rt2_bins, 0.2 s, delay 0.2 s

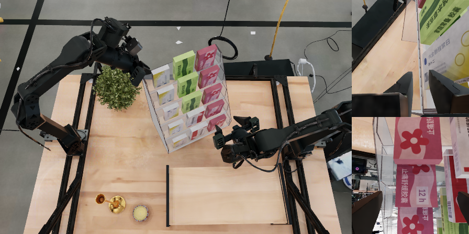R 72 -160 167, 75 38 -54, -45 89 -1, 76. L 196 130 331, 14 -71 -69, -86 -44 27, 14. Camera -291 17 1058, 39 2 -92, 2 -100 -1

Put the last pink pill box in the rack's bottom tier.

0 127 128 129 128 128 128 8 126 142 143 128 128 128 204
